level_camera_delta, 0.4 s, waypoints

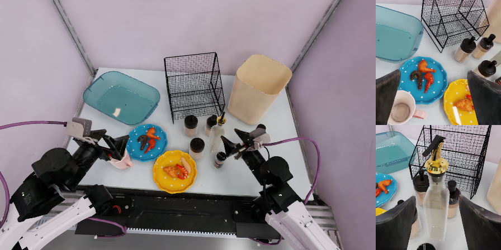R 167 622 336, -49 -9 87, 87 0 49, 55. L -222 559 298, 36 13 92, 92 -19 -33, 86. Camera 864, 2 86 51, 100 -2 0

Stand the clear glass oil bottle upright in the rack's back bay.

R483510530498500499499
